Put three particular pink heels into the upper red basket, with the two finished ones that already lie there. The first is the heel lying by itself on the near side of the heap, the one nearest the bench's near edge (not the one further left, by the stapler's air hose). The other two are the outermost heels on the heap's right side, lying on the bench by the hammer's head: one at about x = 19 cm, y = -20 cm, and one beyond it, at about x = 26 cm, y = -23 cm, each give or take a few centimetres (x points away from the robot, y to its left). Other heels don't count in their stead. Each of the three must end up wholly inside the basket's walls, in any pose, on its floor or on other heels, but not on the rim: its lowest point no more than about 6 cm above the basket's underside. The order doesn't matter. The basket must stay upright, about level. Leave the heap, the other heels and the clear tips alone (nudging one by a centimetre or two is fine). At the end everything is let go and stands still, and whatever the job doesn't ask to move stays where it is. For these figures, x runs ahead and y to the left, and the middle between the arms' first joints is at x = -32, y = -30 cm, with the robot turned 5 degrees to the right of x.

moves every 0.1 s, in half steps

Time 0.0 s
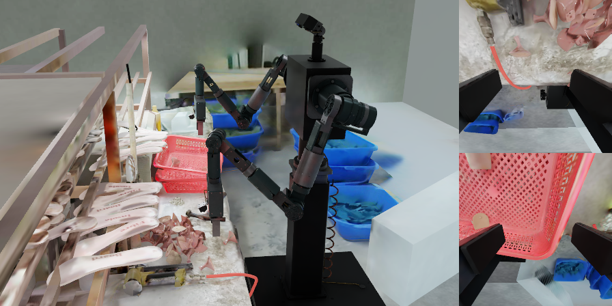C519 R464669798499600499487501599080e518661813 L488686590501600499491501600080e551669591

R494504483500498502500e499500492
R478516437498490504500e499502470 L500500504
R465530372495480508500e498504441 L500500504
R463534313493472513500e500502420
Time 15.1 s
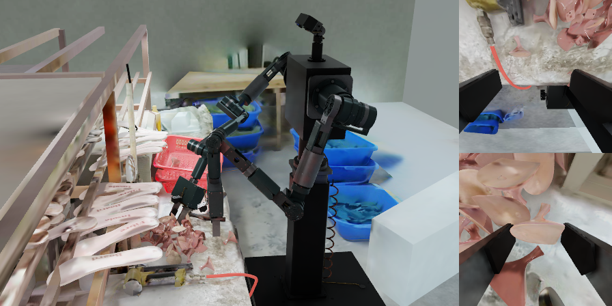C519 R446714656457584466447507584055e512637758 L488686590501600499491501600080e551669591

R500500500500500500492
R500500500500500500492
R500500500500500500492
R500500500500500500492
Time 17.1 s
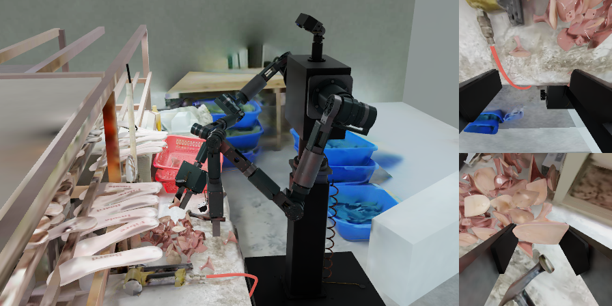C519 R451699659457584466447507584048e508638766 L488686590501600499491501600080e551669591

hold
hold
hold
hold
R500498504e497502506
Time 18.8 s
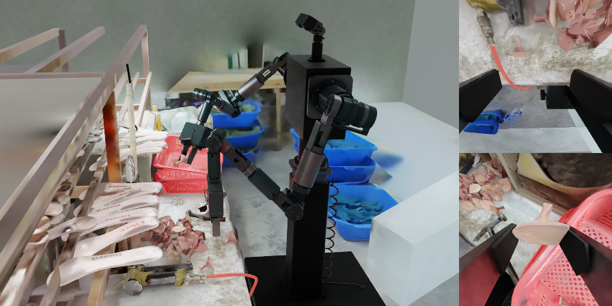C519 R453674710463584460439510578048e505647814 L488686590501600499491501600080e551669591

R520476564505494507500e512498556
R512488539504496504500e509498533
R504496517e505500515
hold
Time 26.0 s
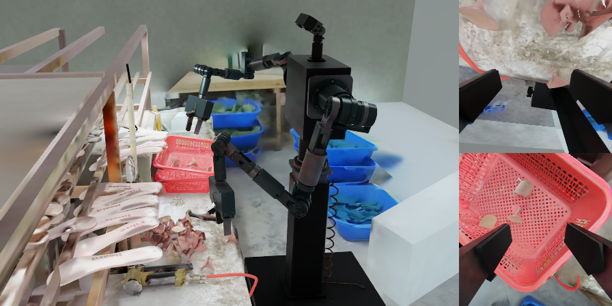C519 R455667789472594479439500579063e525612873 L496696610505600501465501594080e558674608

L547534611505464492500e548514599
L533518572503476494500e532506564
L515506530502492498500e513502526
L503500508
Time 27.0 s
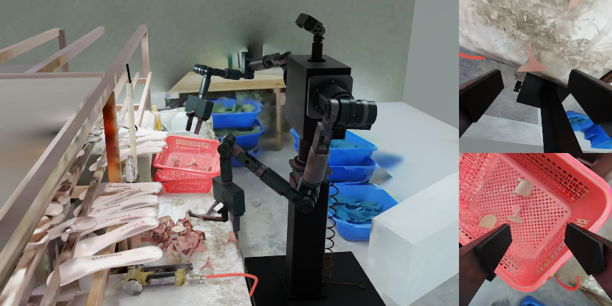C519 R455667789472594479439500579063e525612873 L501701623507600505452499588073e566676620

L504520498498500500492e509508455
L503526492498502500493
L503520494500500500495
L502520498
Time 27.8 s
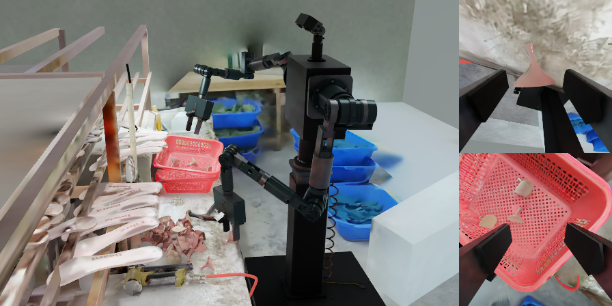C519 R455667789472594479439500579063e525612873 L501710622507600504452500588064e570678609

L504520500
L504514500e504502478
L502514500e503500474
L500512498
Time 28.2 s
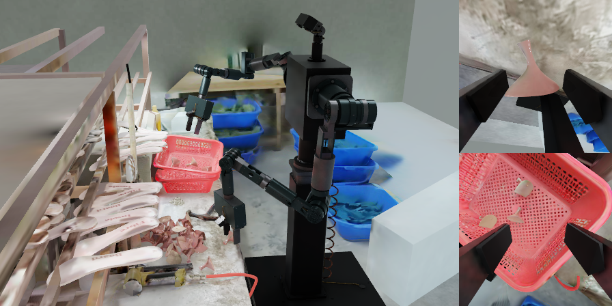C519 R455667789472594479439500579063e525612873 L502713623507600504453499588064e571679606

L502508498
L500504500500500500495
L500502500498500500495
L500500500500500500492
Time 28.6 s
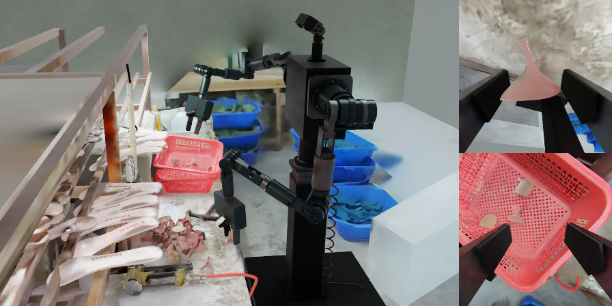C519 R455667789472594479439500579063e525612873 L502714623507600504453500588057e572679606

L500500500500500500492
L500500500500500500492
L500500500500500500492
L500500500500500500492
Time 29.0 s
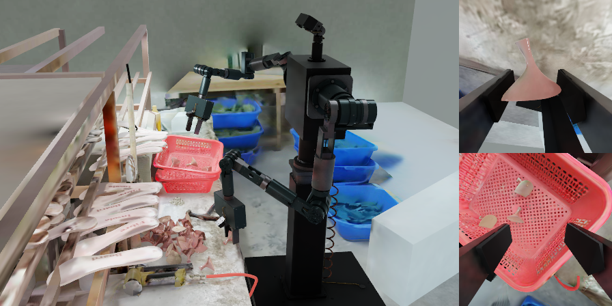C519 R455667789472594479439500579063e525612873 L502714623507600504453500588047e572679606

L500500500500500500492
L500500500500500500495
L500500500500500500495
L500488500500500500506
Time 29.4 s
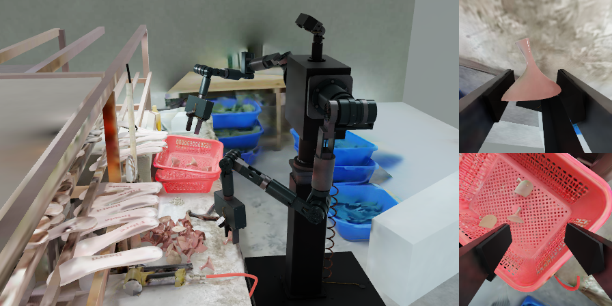C519 R455667789472594479439500579063e525612873 L502714623507600504453500588047e572679606

L500476498
L498472500
L496472500e481494490
L496470500e481494488
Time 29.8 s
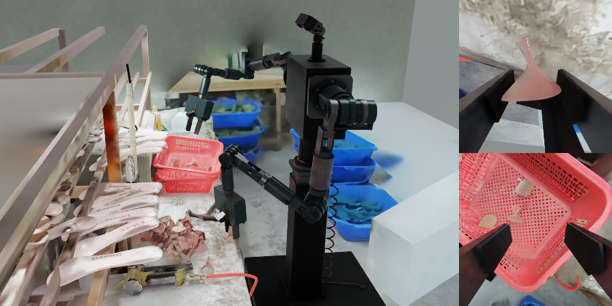C519 R455667789472594479439500579063e525612873 L502709623508600504453500588047e569678605

L496470498
L498480500
L498480500
L498476500
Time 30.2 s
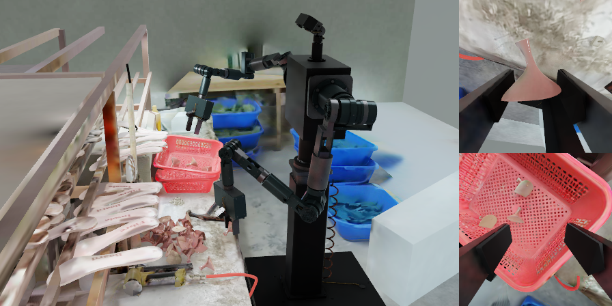C519 R455667789472594479439500579063e525612873 L502705622508600503453501588047e566677605

L498472500
L498470500
L498470500e479492492
L496472500e479492490
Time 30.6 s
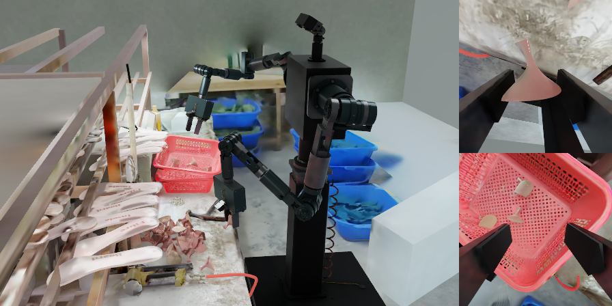C519 R455667789472594479439500579063e525612873 L502698623508600504453500588047e562676605

L496480498
L498492500
hold
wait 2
L493500509502504502500e496498502
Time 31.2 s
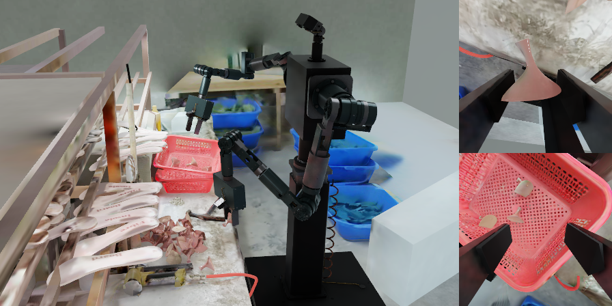C519 R455667789472594479439500579063e525612873 L501696623507600504453500588047e561675605

L475502532505516507500e489496507
L451500565511532513500e478492516
L431498600514546520500e469488525
L419492626517556526500e462484532
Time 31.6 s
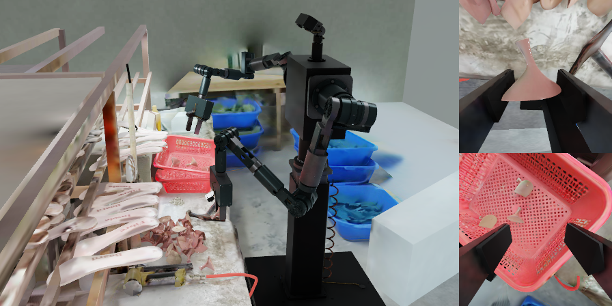C519 R455667789472594479439500579063e525612873 L489696639497599512479488597047e556674609

L412484650519564530500e458480536
L414474670521570534500e454476539
L423464683518572540500e454472541
L434456688516572544500e453468543
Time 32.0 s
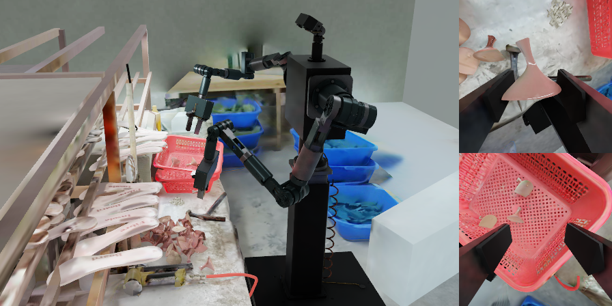C519 R455667789472594479439500579063e525612873 L471690676482593532535476590047e547669617

L447450688516570544500e455466544
L460448677514566544500e457464542
L473448662510558541500e462466538
L485450641508550537500e468468535
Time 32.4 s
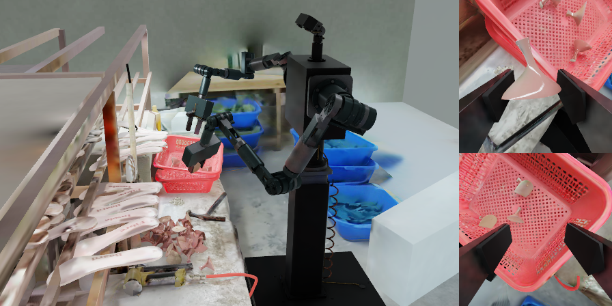C519 R455667789472594479439500579063e525612873 L463679712473582551578487561047e539662625

L492458614507540533500e475474528
L498470582504528524500e484480520
L499482546503516514500e491488513
L500492518501506506500e496496504
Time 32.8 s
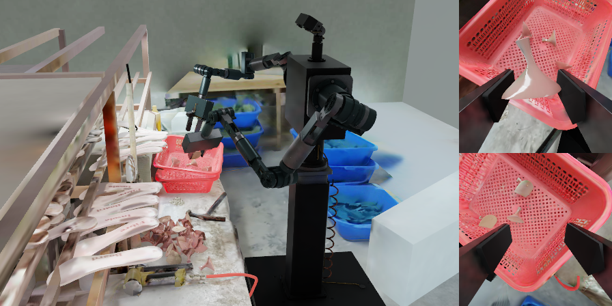C519 R455667789472594479439500579063e525612873 L463674727471576559589498546047e535658629

hold
hold
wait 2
L495508512500506502500e496496502
L486526539501518506500e489488509
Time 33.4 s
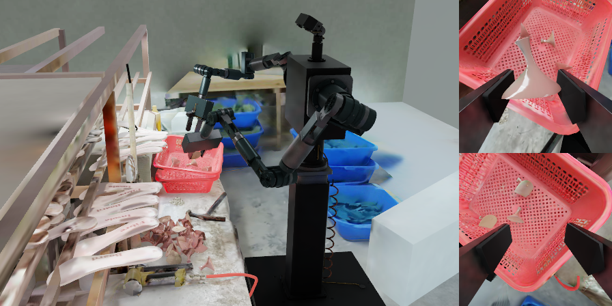C519 R455667789472594479439500579063e525612873 L462675730472575560591500541047e534657629

L476546562505526513500e482480514
L471554569507528515500e480476516
L472554555505524515500e482476516
L479536532503514510500e489484513
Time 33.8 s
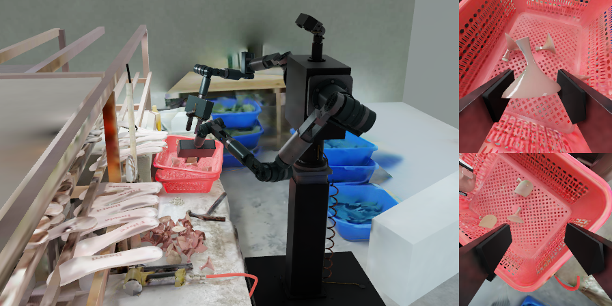C519 R455667789472594479439500579063e525612873 L456686742477570568597508525047e531653631

L491516509500504504500e499494510
Le505502511
Le507504511
Le507504511
Le507504511
L497510506
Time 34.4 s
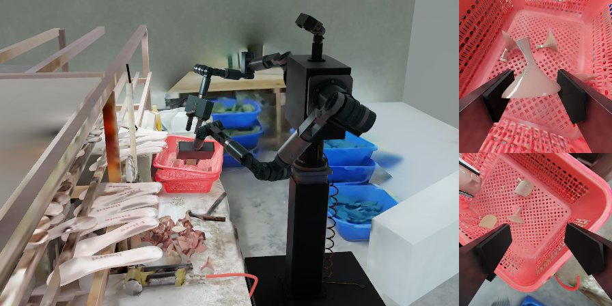C519 R455667789472594479439500579063e525612873 L456687743477570568597510523047e530652631

L495520512
L497520510e483484494
L497520512e484484498
L493524511
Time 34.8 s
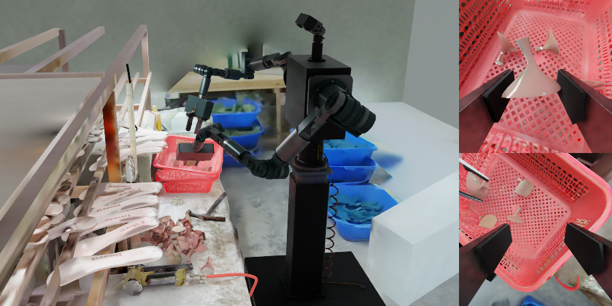C519 R455667789472594479439500579063e525612873 L455691747476569568597510523047e527649631

L495518510
L497518512
L495522514
L495520510
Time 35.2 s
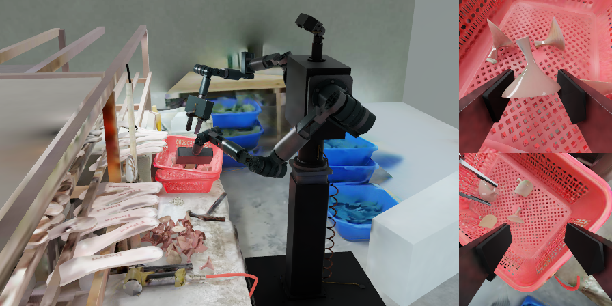C519 R455667789472594479439500579063e525612873 L454695749477569568597510523047e525646632

L497514506
L497512506
L497510506
L498506502
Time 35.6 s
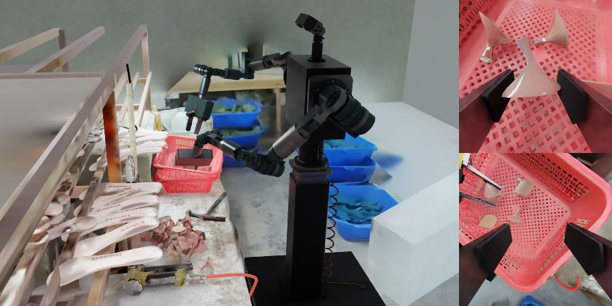C519 R455667789472594479439500579063e525612873 L453698750477569568597510523047e523643632

L500502500498502500517
L500500500500502500517
L498500500500500500506
hold
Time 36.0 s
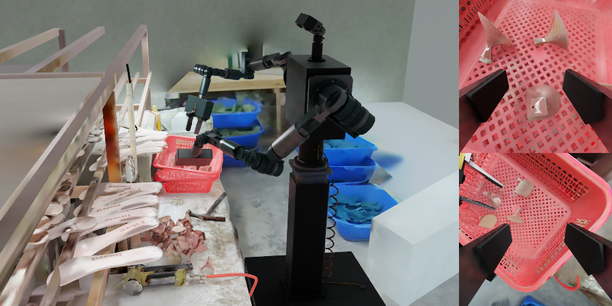C519 R455667789472594479439500579063e525612873 L453698751477569568597509523063e522642632

hold
hold
L503490494
L505480486
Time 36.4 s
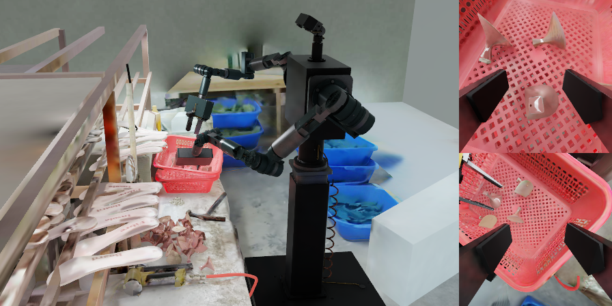C519 R455667789472594479439500579063e525612873 L454696750478569568597509522063e522643632

L506476484e513522489
L504478484e517526494
L505484492
L503484490
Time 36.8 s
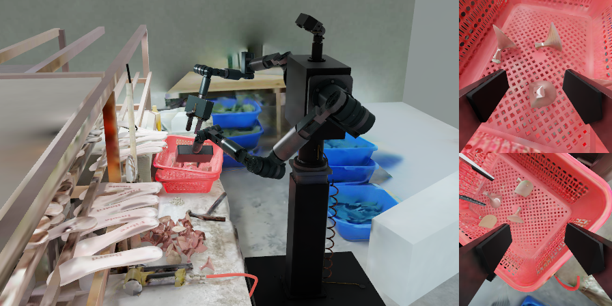C519 R455667789472594479439500579063e525612873 L455692747477569568597510522063e523646629

L505480486
L506478484
L504476484e509514493
L503484490e510514499
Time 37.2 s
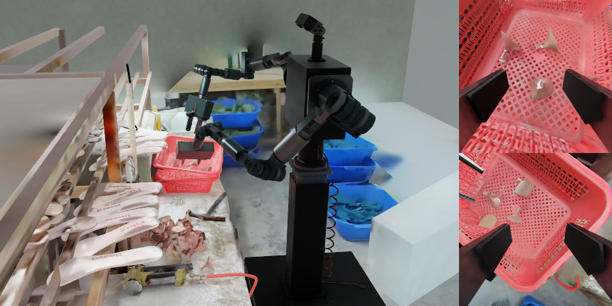C519 R455667789472594479439500579063e525612873 L455687744477570568597510523063e524647627

L502496498
hold
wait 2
L503492492498498498500e502504496
L510472465495488493500e509516487
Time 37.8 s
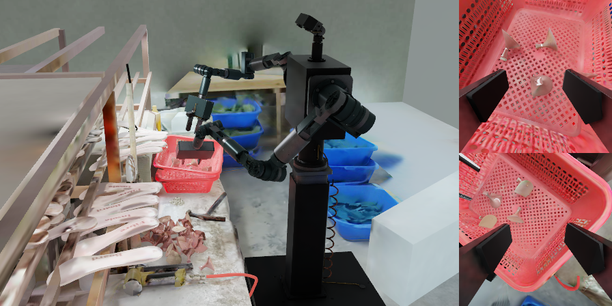C519 R455667789472594479439500579063e525612873 L456685742477571567597509524063e525649626

L511450431493474489500e520530478
L508440406493464487500e525534474
L502444402495462489500e523530476
L499462430499472494500e516520484
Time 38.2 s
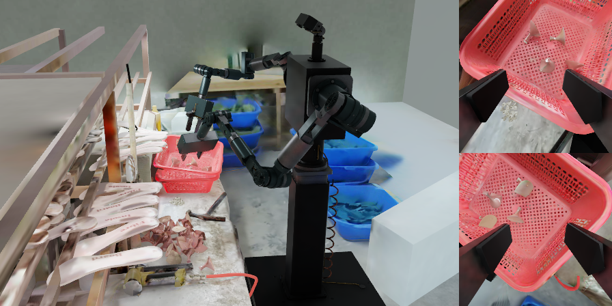C519 R455667789472594479439500579063e525612873 L457675725469576557589503545063e529654622

L499486472500488498500e507508493
L501498494
hold
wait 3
L494512475498490496500e508508497
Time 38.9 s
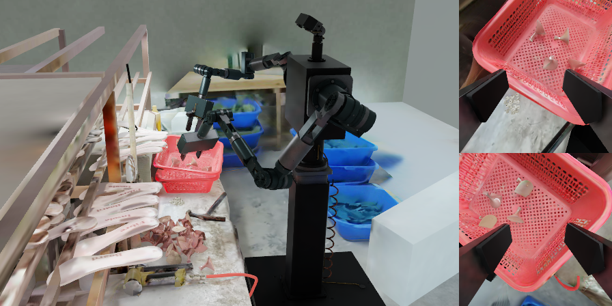C519 R455667789472594479439500579063e525612873 L457673721466576555587502550063e530655621

L483544408491464485500e531530489
L484582325487434472500e560554480
L502606267483412466500e583568472
L528610246479404466500e591566473
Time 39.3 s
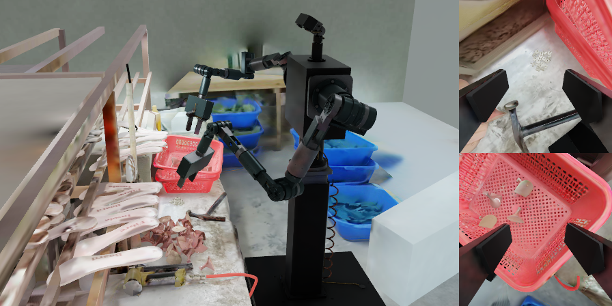C519 R455667789472594479439500579063e525612873 L455691681461589525548496588063e542666617

L551592274481414470500e583552478
L547558354488444483500e558532484
L522522444497480494500e525514493
L503504490
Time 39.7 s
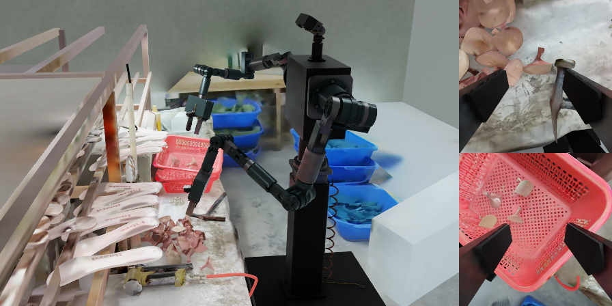C519 R455667789472594479439500579063e525612873 L462701654466594505516500599063e553672614

hold
hold
hold
L500506502497500488495
L497514506494500475495
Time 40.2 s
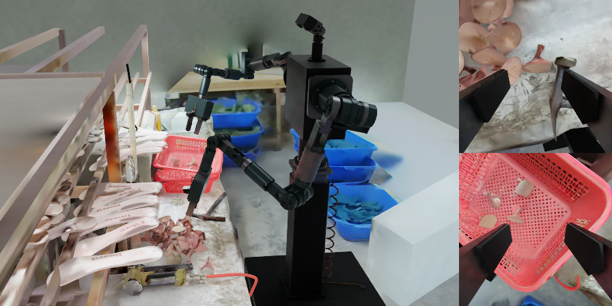C519 R455667789472594479439500579063e525612873 L463702654470595505516500599060e551671615

L491510507495500471493e428458497
L491510505495500471495e425452486
L490510497495498485500
L494512499
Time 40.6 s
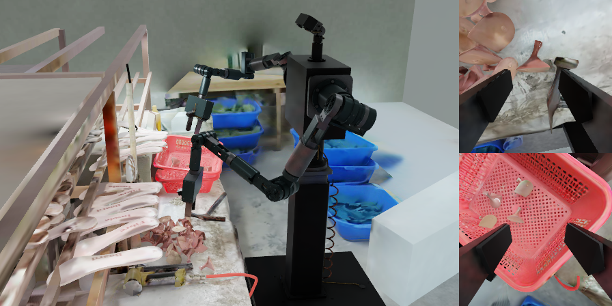C519 R455667789472594479439500579063e525612873 L461705656488599502516500599054e539664615

L498516500e489494471
L498514500e486492464
L495512493
L496510496
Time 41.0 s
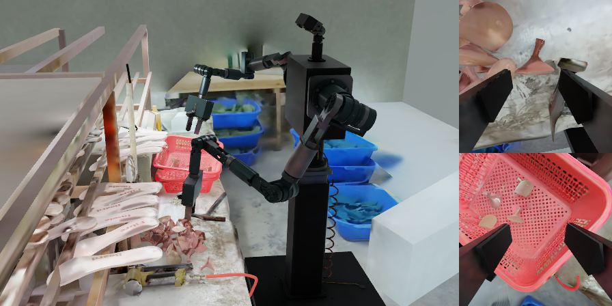C519 R455667789472594479439500579063e525612873 L461708656488599502515500599054e537663610

L498510498
L498510500e491492475
L500508500e487490471
L499508494
